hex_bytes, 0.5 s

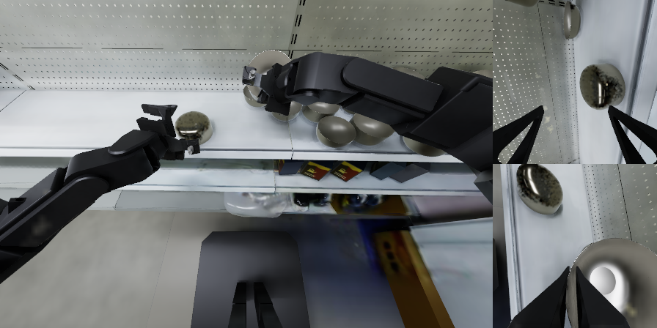R 43 273 368, -46 67 57, 16 -57 80, 10. L -193 305 297, 18 35 92, -5 94 -35, 100. Base. Camera 428, 0 87 49, 100 0 0

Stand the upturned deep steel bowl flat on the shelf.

8488838965DB7A96D9FFF7F65607A58828E3813000800800800
